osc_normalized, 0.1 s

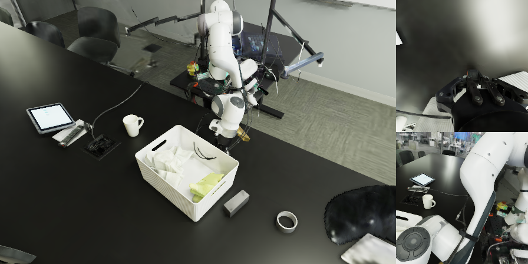R 568 388 32, 19 -11 -98, 50 87 0, 21. Camera 1337 848 1061, -57 -44 -69, -61 79 0

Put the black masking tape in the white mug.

[-0.004, 0.002, 0.010, 0.000, 0.000, 0.000, 1.00]
